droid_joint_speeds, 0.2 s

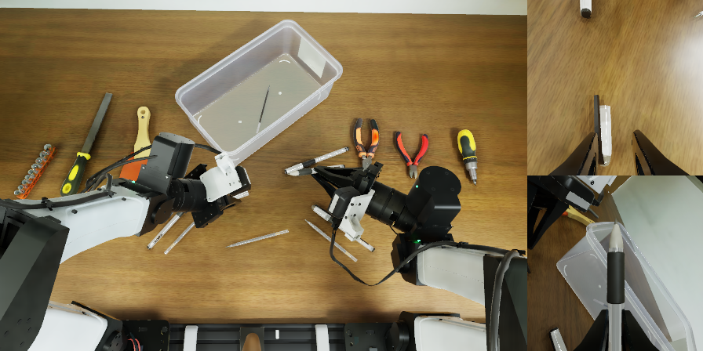R joints -1 84 10 58 -59 -64, 275 -106 142, 50 85 -15, 62 -23 75, 10. L joints -22 94 31 4 31 38, 264 50 36, 22 -65 -73, -93 -36 4, 23. Camera 39 -1 747, 36 -1 -93, 1 -100 1

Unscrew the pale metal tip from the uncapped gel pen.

[0.00, 0.00, 0.00, 0.00, 0.00, 0.00, 1.00, -0.16, -0.61, 0.08, -0.32, 0.04, -0.49, 0.77]
